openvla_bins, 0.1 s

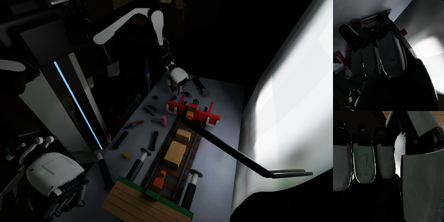R -252 243 386, 17 74 65, -92 -12 38, 0, tips 39 80 63, 39 56 67, 23 74 8, 39 72 -5, 53 72 -17. L 59 -118 981, -31 91 29, 73 42 -54, 36, tips 30 -103 72, 31 -41 75, 20 -74 9, 32 -73 -5, 47 -73 -20. Camera 679, 0 -68 -73

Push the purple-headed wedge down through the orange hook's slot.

128 128 128 128 128 128 0 128 128 128 128 128 128 128 128 128 128 128 128 128 128 128 128 131 130 128 129 128 112 128 128 128 128 128 128 128 128 128 128 128 128 128 128 128
